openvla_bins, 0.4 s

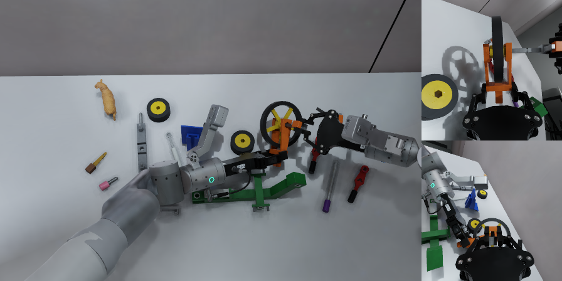R 187 -30 1003, -87 -25 43, 28 -96 1, 14. L 141 32 1091, 89 -22 39, 41 7 -91, 44. Camera 1052, 0 -44 -90

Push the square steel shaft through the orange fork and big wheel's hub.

125 128 133 128 128 128 0 128 128 128 128 128 128 0
